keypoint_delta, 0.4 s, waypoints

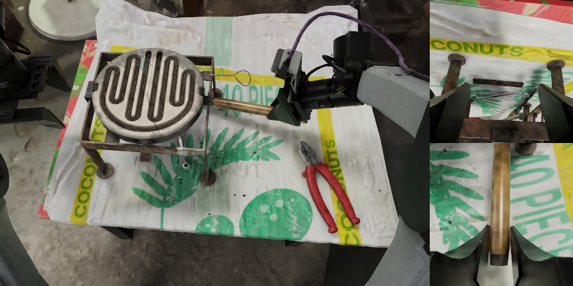R 145 581 372, -78 57 25, 31 0 95, 25. L -310 532 345, 6 100 -1, -7 1 100, 87. Camera 646, 2 90 44, 100 -2 0

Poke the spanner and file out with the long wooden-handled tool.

R510503531504505469488507463 L500499499502500500499501500
